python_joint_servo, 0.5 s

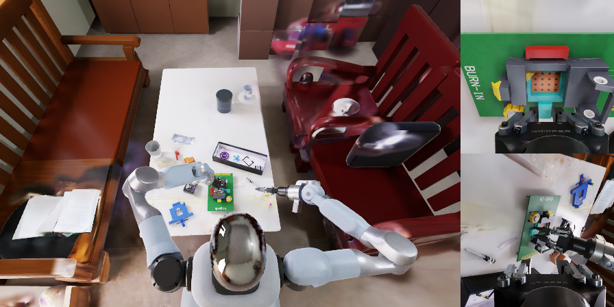R joints 18 6 -68 116 -56 31 3, 421 -158 211, 36 71 -61, -21 69 69, 40. L joints 147 64 -77 -79 114 -8 -31, 493 12 36, -1 -52 -86, 100 -2 0, 22. Camera -90 32 1383, 53 -3 -85, -3 -100 2
right.servo_j([0.307, 0.104, -1.191, 2.027, -0.980, 0.537, 0.044])
right.gripper.move(0.040)
left.servo_j([2.562, 1.110, -1.352, -1.377, 1.998, -0.142, -0.547])
left.gripper.move(0.022)

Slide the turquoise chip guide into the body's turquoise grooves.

right.gripper.move(0.041)
left.servo_j([2.560, 1.107, -1.351, -1.380, 2.000, -0.141, -0.546])
left.gripper.move(0.037)
